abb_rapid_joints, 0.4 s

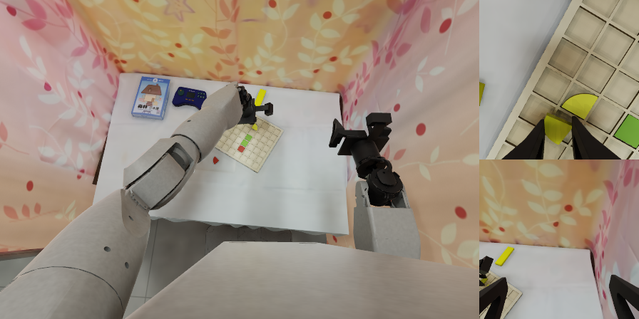R joints 31 -3 -3 126 -4 -27 0, 442 -248 351, 92 -1 -38, -1 -100 0, 89. L joints 34 8 -53 -38 -27 11 52, 603 10 31, 3 -30 -95, -100 3 -4, 23. Torso joints -70. Base. Head 0 74. Camera 159 59 942, 28 0 -96, 1 -100 0
T_ROB_R: MoveAbsJ [31.1,-3.0,-3.1,125.9,-3.8,-27.3,0.5], vmax, fine, tool0;
T_ROB_R: g_MoveTo 89.1;
T_ROB_L: MoveAbsJ [34.1,8.0,-53.2,-38.5,-26.8,10.9,51.8], vmax, fine, tool0;
T_ROB_L: g_MoveTo 23.0;
Set_torso [-70.4];
Set_base [0.0,0.0,0.0];
Set_head [0.0,73.7];

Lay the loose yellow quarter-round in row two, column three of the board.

T_ROB_L: MoveAbsJ [33.8,7.7,-53.3,-37.5,-27.0,10.4,51.3], vmax, fine, tool0;
T_ROB_L: g_MoveTo 20.8;
Set_head [0.0,73.6];
